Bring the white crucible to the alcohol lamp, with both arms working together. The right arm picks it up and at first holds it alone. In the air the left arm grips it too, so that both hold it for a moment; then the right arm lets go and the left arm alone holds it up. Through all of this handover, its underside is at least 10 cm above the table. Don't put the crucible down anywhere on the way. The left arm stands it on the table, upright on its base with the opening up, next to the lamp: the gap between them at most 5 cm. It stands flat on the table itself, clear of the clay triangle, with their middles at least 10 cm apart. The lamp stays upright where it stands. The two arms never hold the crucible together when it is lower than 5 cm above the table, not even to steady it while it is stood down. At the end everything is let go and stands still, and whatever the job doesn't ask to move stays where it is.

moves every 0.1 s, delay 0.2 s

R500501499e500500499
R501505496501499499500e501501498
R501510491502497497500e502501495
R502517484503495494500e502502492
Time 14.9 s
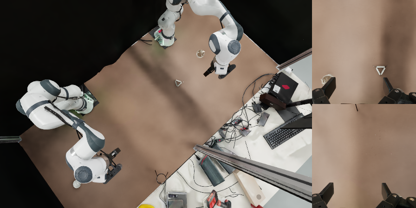C579 R434755214506600505426507433088e347699295 L599766362501600505425504434087e544701465

R502523477504494491500e503503488
R501529471505493488500e503504485
R500533465505492486500e504505482
R497537460505492484500e503506479
R494540454503492483500e503507477
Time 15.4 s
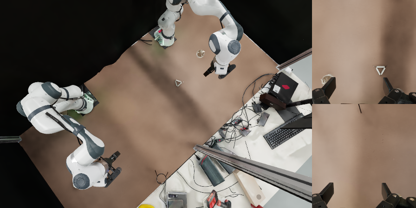C579 R434762207512599509431515429088e348700292 L599766362501600505425504434087e544701465

R490542449501493481500e502508475
R484544445499494480500e500509474
R477546441497496480500e498509473
R468548437495498480500e496510472
R459550434492500481500e494511471
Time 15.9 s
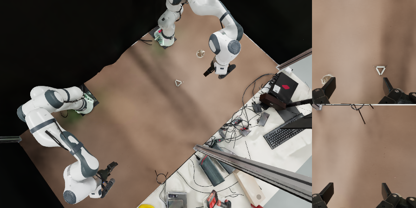C579 R430779189532594514443531423088e349703283 L599766362501600505425504434087e544701465

R449552433490502482500e492512471
R439554434487505484500e490513471
R429555437486507487500e488513472
R420556442485508490500e485513473
R412557448484509494500e484514474
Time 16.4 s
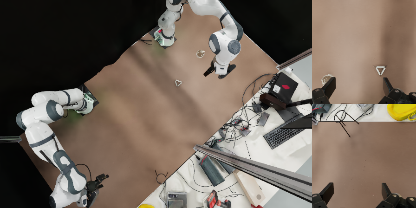C579 R411800163553585503450534420088e346708272 L599766362501600505425504434087e544701465

R407557455484510497500e482514476
R403557464485511500500e482514478
R402556474486512502500e481513480
R403554483488512504500e481513482
R407550492490511506500e482512485
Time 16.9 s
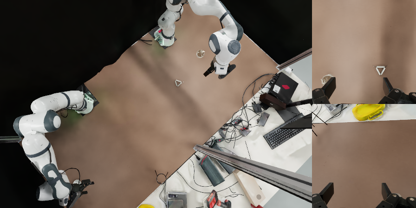C579 R374823144557580480442522422088e339713262 L599766362501600505425504434087e544701465

R413546499491510507500e483511487
R422540504493509508500e485510489
R433535507494508507500e487508491
R445528509496506507500e489507493
R458521508497505505500e492505495
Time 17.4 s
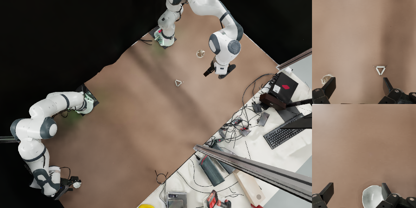C579 R339843141546581463430507429088e332718255 L599766362501600505425504434087e544701465

R473512505497504504500e495503498
R487505502498502502500e499501499
R495500500
R500498499
R500497499
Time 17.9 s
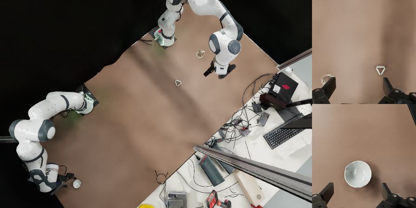C579 R325851144540582459426502432088e329720253 L599766362501600505425504434087e544701465

R500497499
R500497499
R500497499
R500498499
R500498500
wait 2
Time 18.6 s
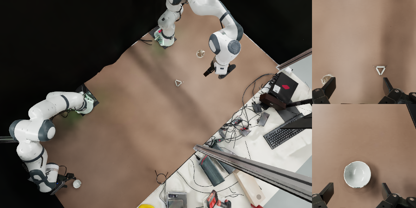C579 R325850144539582458426501432088e329720253 L599766362501600505425504434087e544701465

hold
hold
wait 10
R506506496
R512511492
R516518488
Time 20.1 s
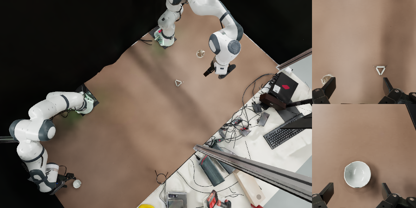C579 R325850144539582458426501433088e329720253 L599766362501600505425504434087e544701465

R517524485
R513525484
R509526482
R505523481
R504521481
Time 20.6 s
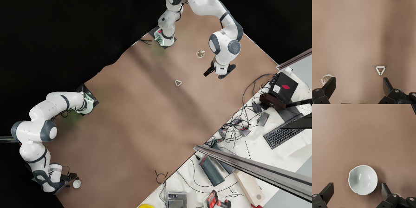C579 R331854143540582459426501432088e331722252 L599766362501600505425504434087e544701465

R503519481
R503516483
R503516484
R503516484
R504516484
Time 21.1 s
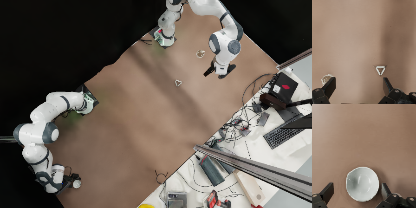C579 R332857141540582459426501432088e331725249 L599766362501600505425504434087e544701465

R503514485
R502513486
R501511487
R500510488
R500509489
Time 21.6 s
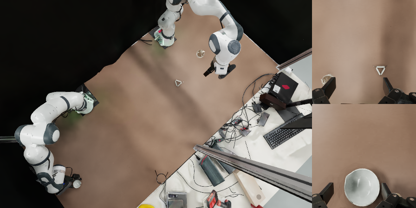C579 R333859140539582459426501432088e332726247 L599766362501600505425504434087e544701465

R500509489
R500509490
R500507493
R499504496
R499500498
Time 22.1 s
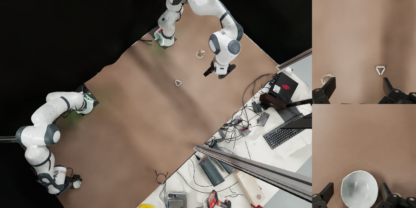C579 R333861138539582458426501432088e332728246 L599766362501600505425504434087e544701465

R499497500
R499496501
R500496502
R501497503
R502497503
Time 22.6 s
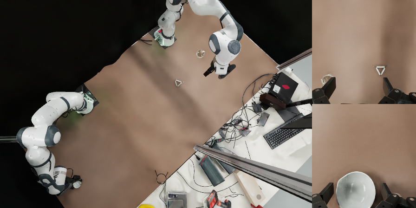C579 R333862136539582458426501433088e331730245 L599766362501600505425504434087e544701465

R502497503
R501497503
R501497503
R500497503
R500498504
R500499504
R500500504
R500501503
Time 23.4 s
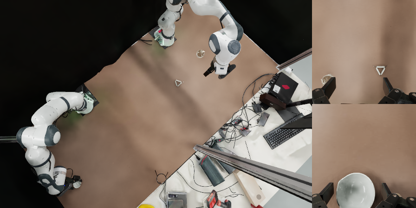C579 R333862136539582458426500433088e331729245 L599766362501600505425504434087e544701465

hold
hold
hold
hold
R500500499500500500460
R500500499500500500460
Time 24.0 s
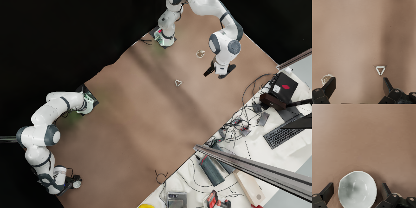C579 R333862137539582458426501433088e331729245 L599766362501600505425504434087e544701465

R500500499500500500460
R500500499500500500460
R500501500500500500460
R500501500500500500460
R500501500500500500460
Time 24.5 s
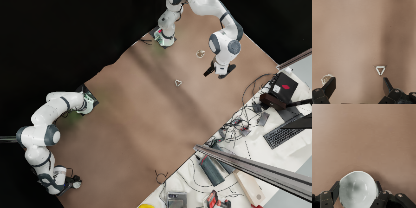C579 R333861137539582458426501433067e331729245 L599766362501600505425504434087e544701465

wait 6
R500494500
R500488500
R502476502
R504466504500499500490
R511459513501497500490
R517456522502496500490
R521457528502496501490
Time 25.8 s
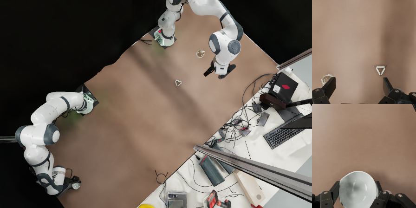C579 R333857136540581457427500432067e332726247 L599766362501600505425504434087e544701465

R525461533503495501490
R528465536503494501490
R528468537503494501490
R528470538503493501490
R528470538502493501490
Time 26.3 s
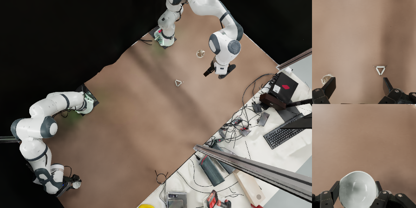C579 R342843144543581460432500427067e334716257 L599766362501600505425504434087e544701465

R527470537502493501490
R528471538502494501490
R530472538502494501490
R531473538502494501490
R532475539502493501490
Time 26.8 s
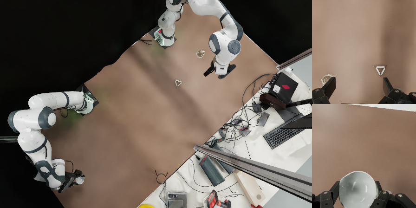C579 R353834155547581464440500420067e335708269 L599766362501600505425504434087e544701465

R533477539502493501490
R532479539502493502490
R533482539502494502490
R533483539501494502490
R533484538501494502490
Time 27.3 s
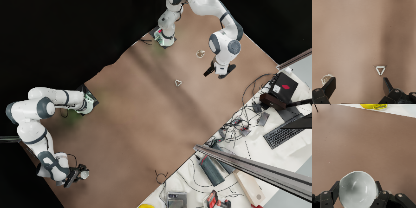C579 R365826168551581470448501414067e336703280 L599766362501600505425504434087e544701465

R533487538501494502490
R532488538501494502490
R532490537500494502490
R532491537500494502490
R532492537500495502490
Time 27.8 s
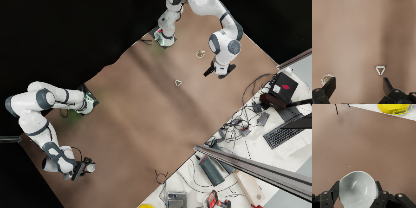C579 R378823182554581476457501410067e337699290 L599766362501600505425504434087e544701465

R532492536500495502490
R533493535499496502490
R533493534499496502490
R533493533499497501490
R534492533499497501490
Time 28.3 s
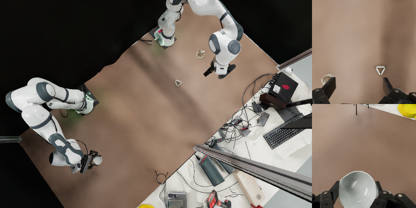C579 R391823196555581483467502405067e338698298 L599766362501600505425504434087e544701465

R534492533498497501490
R534492532498497501490
R534492533498497500490
R534491533499497500490
R534491532499496500490
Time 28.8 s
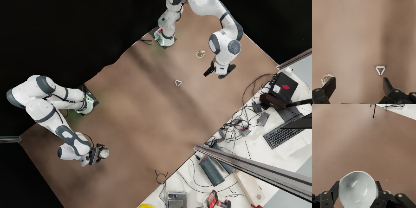C579 R405823211556582488477502403067e338697305 L599766362501600505425504434087e544701465

R534491532498496501490
R534492531498497501490
R535492532498497501490
R535492533499497500490
R535492532499497500490
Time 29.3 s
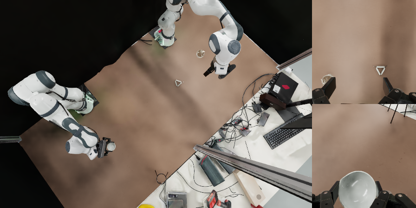C579 R416822223557582493486502401067e339697309 L599766362501600505425504434087e544701465

R534492532499497500490 L493503497499500501460
R534492532498497500490 L486507494498501502460
R535492532498497500490 L476512490497502504460
R536492532498497500490 L467516486496502505461
R536492532499496500490 L461519485495502506477
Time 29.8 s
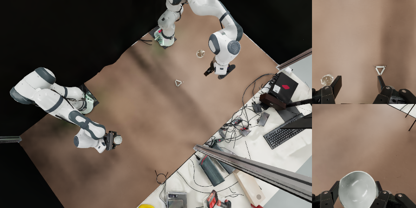C579 R430822238557582499496502400067e340697312 L597768360500600504425503434053e544701464

R538491531499496499490 L458519485494502507483
R539491530499497499490 L456519486494502507500
R541491529499497499490 L456518488494502506500
R543492529499497499490 L456517489494502506500
R544493529499497499490 L456516490493502506500
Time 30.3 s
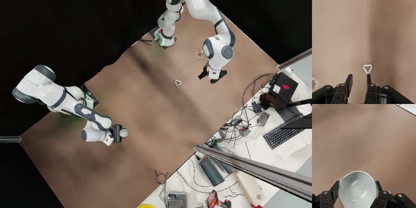C579 R440822250557582504504501400067e341697314 L584775353492600499423493437030e543701464

R545495529500496499490 L457516491493502506500
R546497529500496499490 L457516492493502506500
R547499529501496500490 L458516492494503505500
R548500529501497500490 L458516491494504505500
R548500529501496500490 L458516490493504506500
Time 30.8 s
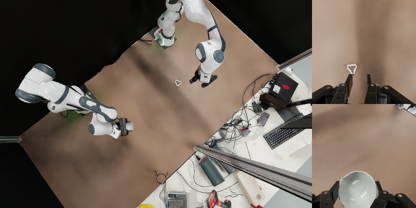C579 R452820264557582508513500401067e342697314 L569782347483598493422482440030e541701464

R548500529500496500490 L458516490493504506500
R547499529500495500490 L459517490493504506500
R547499530500495500490 L459517489493503506500
R548499530500495500490 L459518488493503506500
R548499530500495500490 L459518487493504506500
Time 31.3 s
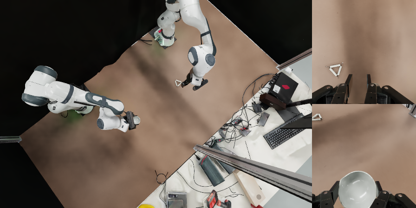C579 R465820277556582513522501402067e348698311 L554789341475596487422472444030e539700464

R549499531500495500490 L458519486493504507500
R549499531500496500490 L458519484493504507500
R550499532500496499490 L459520483494504507500
R550498532500496499490 L460520483494504507500
R551498533500495499490 L464518484494503507500
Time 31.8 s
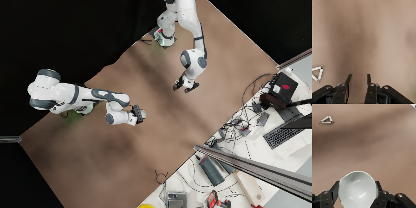C579 R477820290554582518531501405067e354700306 L538796336468593481423462449030e538701462

R551498533501495499490 L468516486494503507500
R551498533501495498490 L475512489495503505500
R551498532501496498490 L480509491496502504500
R551498532501496498490 L487505494497502503500
R552498531501496498490 L492502496497501502500
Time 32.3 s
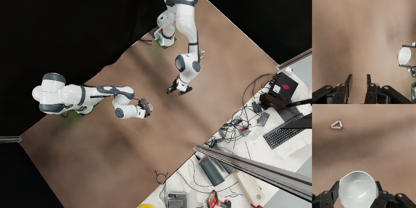C579 R489820303551583523540501408067e362703302 L527802331461589477424455454030e540702458

R542498521 L495500498
R540499519501498498490 L497499498
R537499517500498498490 L496499499
R535498517 L496500499
R533497518501499499490 L497500500
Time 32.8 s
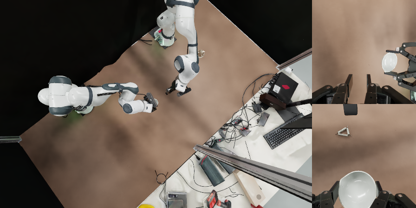C579 R500820314550582527546501411067e371707300 L525803329460588476424453454030e540703457

R530497516
R527497513501499499490
R525498510
R522498507
R521498507
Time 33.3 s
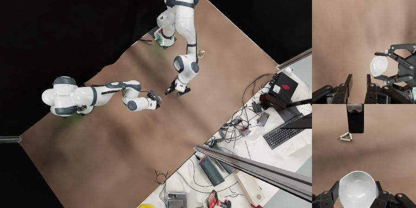C579 R507820320550582529549500413067e375709300 L524803329459587475424452456030e540703457

R520498507500500500490
R520498508
R519498507
R517498505
R515498503
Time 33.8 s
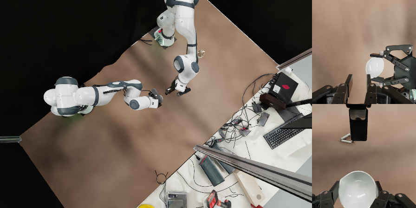C579 R510820322549582529551500414067e378711300 L524803329459587475425452456030e540703457

R513498502
R513498501
R511498501
R508499501
R505500501
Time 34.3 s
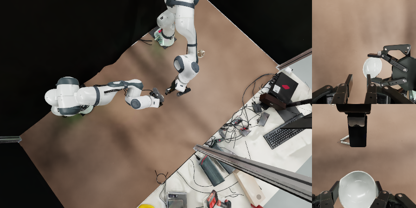C579 R512819323549582529551500414067e379712300 L524803329459587475425452456030e540703457

hold
hold
hold
R498499500
R498499500
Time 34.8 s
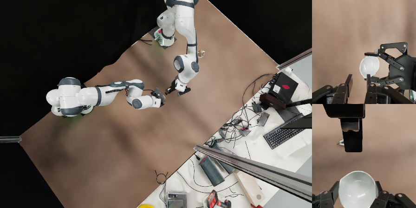C579 R514819323550582529550501413067e380713300 L524803329459588475424452456030e540703457

R498499500
R498499500
R498499500
R498499500
R498499500
R498499500
R498499500
R498499500
R498499500
R498499500
R498499500
R498499500
R498499500
R498500500
R498500500
R498501500
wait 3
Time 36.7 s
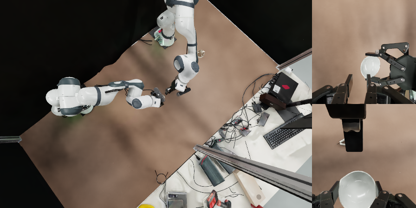C579 R514819323549582529550500414067e380713300 L524803329459588475424452456030e540703457

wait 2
L496509497
L492518494
L488526492
L486531488
L486531486
L488529486
L490525486
